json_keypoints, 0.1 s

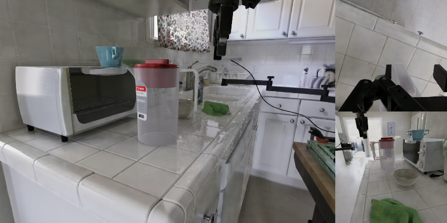R 430 73 239, 0 12 -99, -20 97 12, 65. Camera 394 609 215, 30 -92 -24, -95 -32 1
{"arm": {"points": [429.5, 57.9, 358.3, 438.1, 31.3, 234.1, 421.4, 113.9, 244.3]}}

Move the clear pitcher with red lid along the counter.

{"arm": {"points": [451.3, 71.0, 359.4, 466.3, 36.6, 237.7, 447.7, 119.3, 241.7]}}
